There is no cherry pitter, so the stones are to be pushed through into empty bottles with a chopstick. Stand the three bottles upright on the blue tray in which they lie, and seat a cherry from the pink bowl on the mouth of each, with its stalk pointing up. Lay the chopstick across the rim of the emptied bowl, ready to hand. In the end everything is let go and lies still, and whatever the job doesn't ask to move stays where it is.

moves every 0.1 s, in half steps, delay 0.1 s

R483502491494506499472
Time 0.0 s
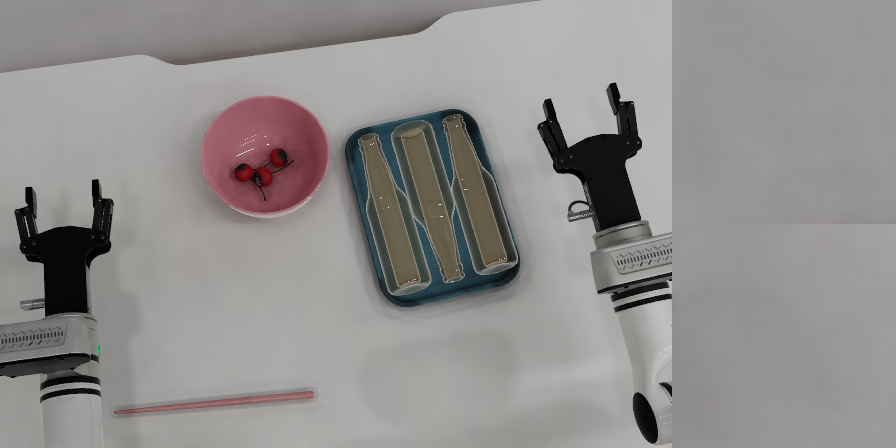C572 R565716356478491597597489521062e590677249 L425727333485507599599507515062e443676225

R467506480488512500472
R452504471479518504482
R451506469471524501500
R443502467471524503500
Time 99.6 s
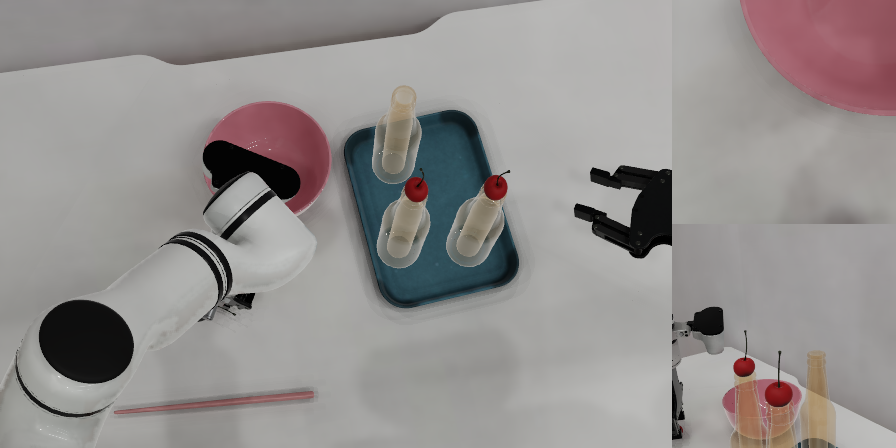C572 R562710326415531543546500589035e609639282 L462752310475597506588525460038e458640270

L502498498475602506500e493512495
L503502494473600505500
L503500496473600505500
L502500498475600506500
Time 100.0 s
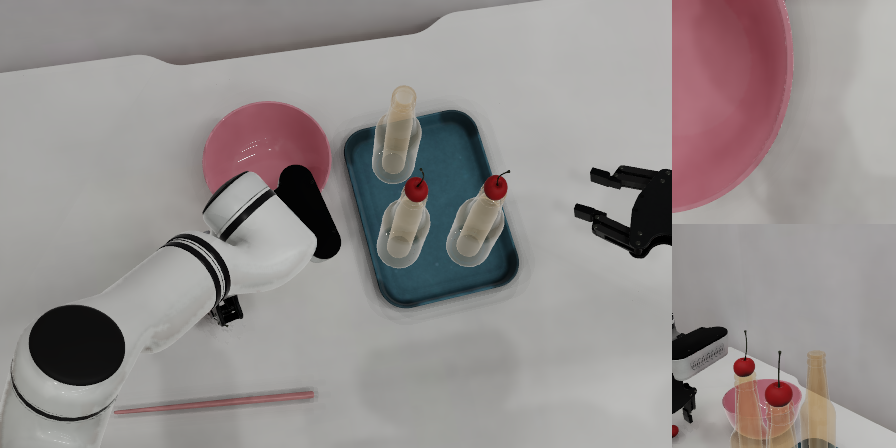C572 R562710326415531543546500589035e609639282 L463752310476597506531514406038e457641269

L502498500481578505500
L502498500485556503500
L500506500494528501500
L498512500e503518492
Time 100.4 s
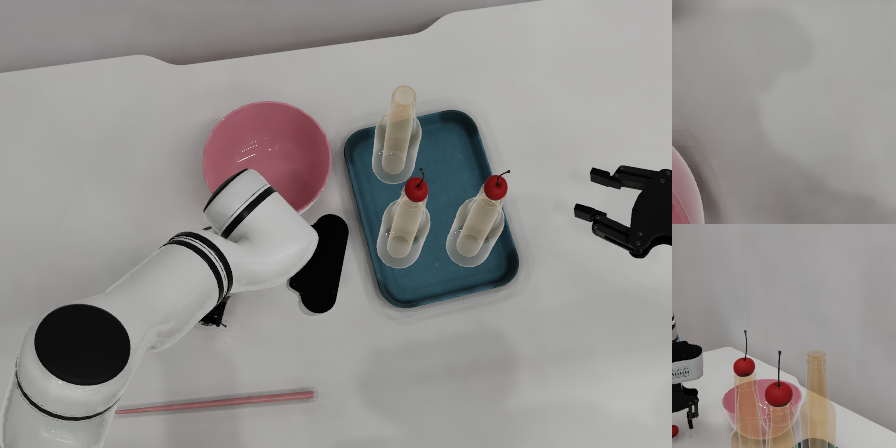C572 R562710326415531543546500589035e609639282 L463752310476597506480501402038e458642269

L496516499e508520491
L500512498
L500516500
L500500500
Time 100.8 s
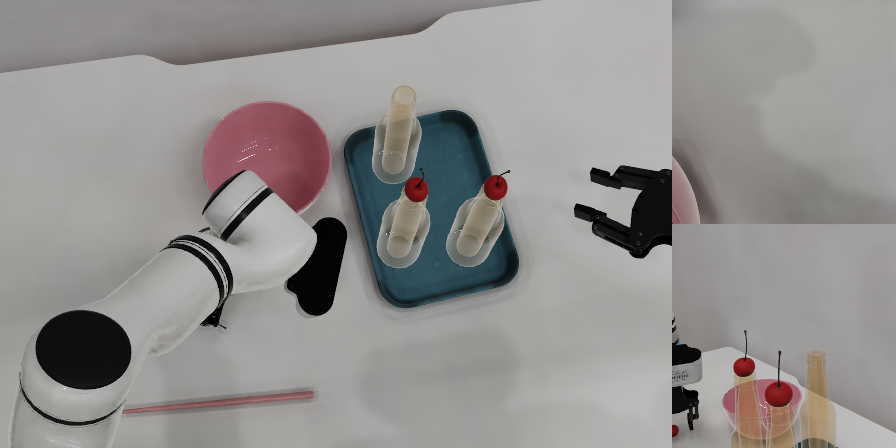C572 R562710326415531543546500589035e609639282 L462753310476597506479501402038e458643268

hold
L500500500
L500498500
hold
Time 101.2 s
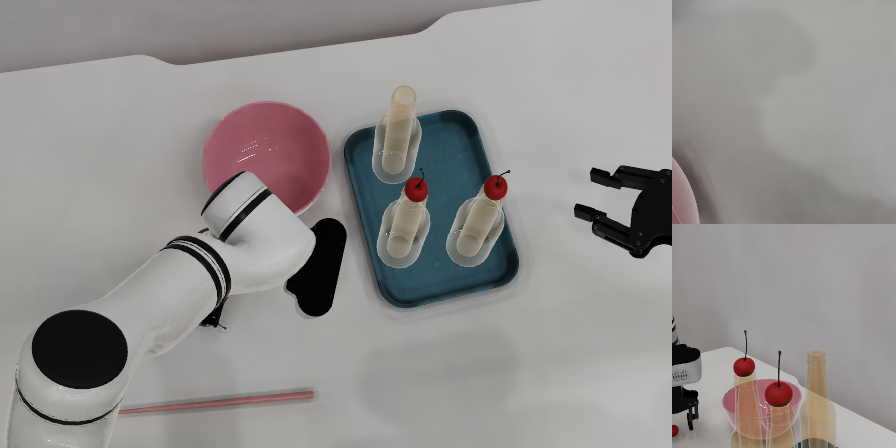C572 R562710326415531543546500589035e609639282 L463753309476597506479501402038e457643268

hold
hold
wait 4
L500494498
L499490496
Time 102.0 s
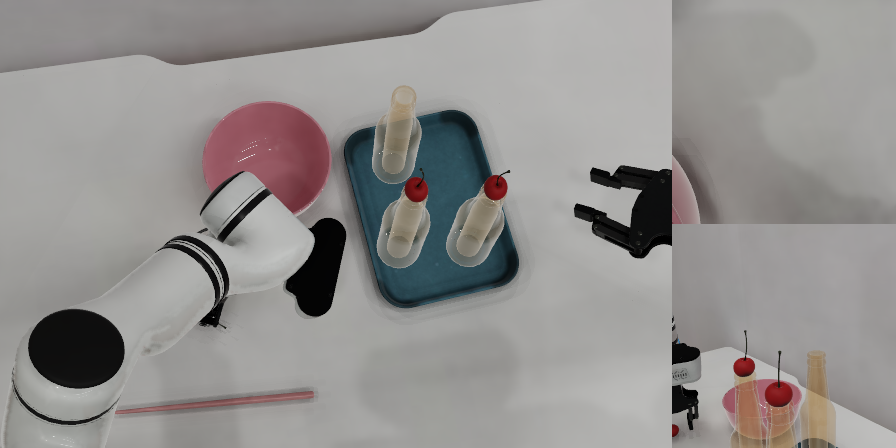C572 R562710326415531543546500589035e609639282 L463753310476597506479501402038e456642269

L497492493499516504500
L496496491501530508500
L498500489501536506500
L500500490503536507500
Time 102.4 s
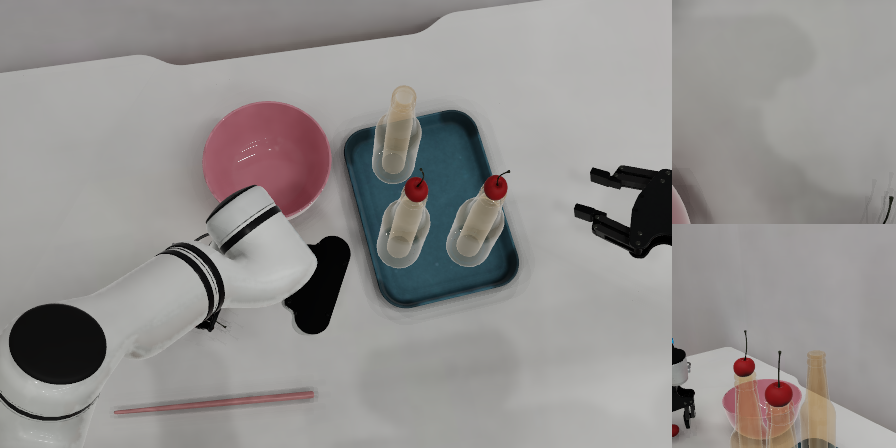C572 R562710326415531543546500589035e609639282 L462752308474596511463501407038e453640269

L497500491503536507500
L502502490501536506500
L497500491501536506500
L498500489503536507500
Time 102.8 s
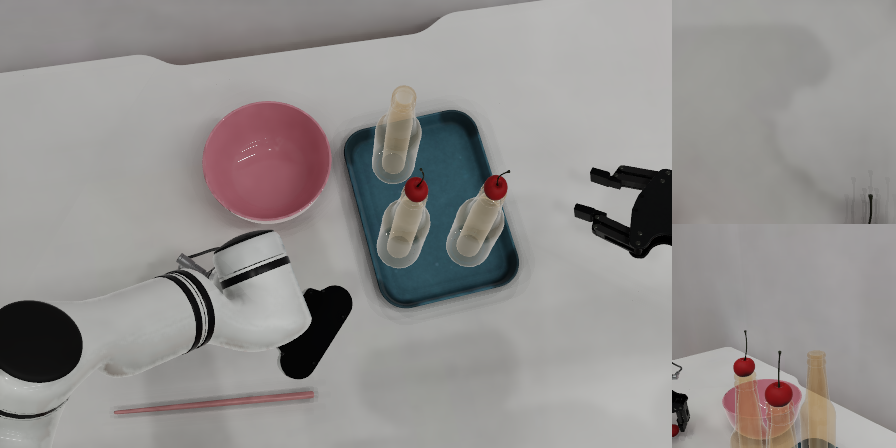C572 R562710326415531543546500589035e609639282 L462752307474595518444500417038e450639269

L499500494501520504500
L501500496500506502500
Le495508495
Le493508495
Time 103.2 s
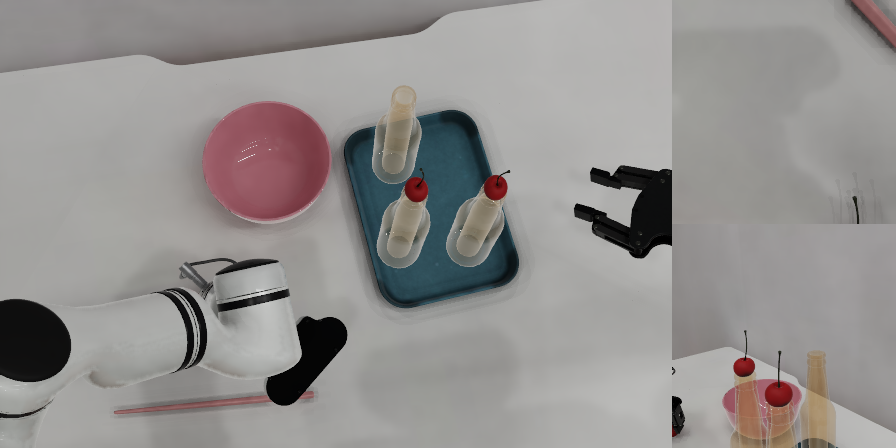C572 R562710326415531543546500589035e609639282 L461752306473594522434499425038e448638269

L503502496
L505502497
hold
hold
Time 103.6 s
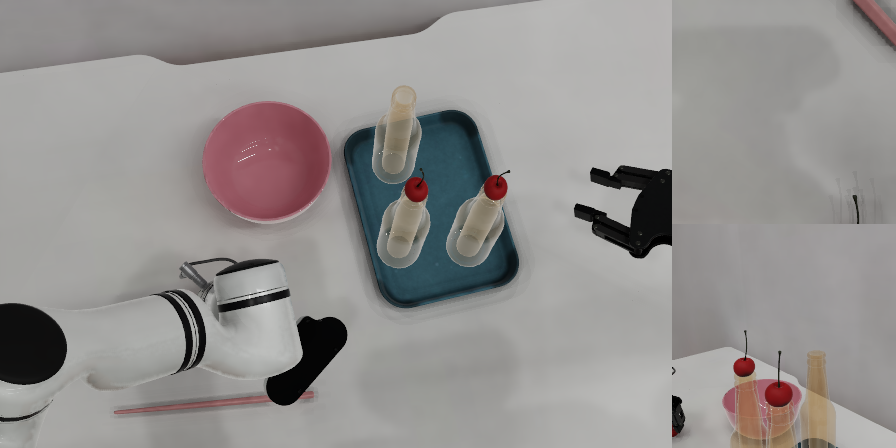C572 R562710326415531543546500589035e609639282 L461752306473594522434499425038e448639268

hold
hold
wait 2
L498504502495498493500
L493510503492496488500
